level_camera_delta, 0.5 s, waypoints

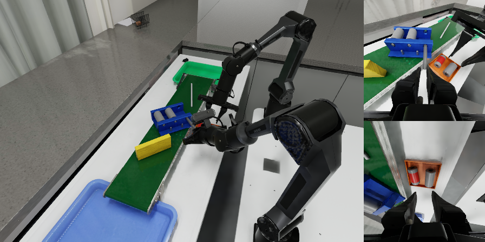R 124 592 667, -24 94 -26, 94 16 -29, 34. L 55 575 576, -35 56 76, 91 0 42, 9. Camera 683, 0 67 74, 100 0 0

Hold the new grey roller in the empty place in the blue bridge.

R506523495497504489500 L500500500500500500491
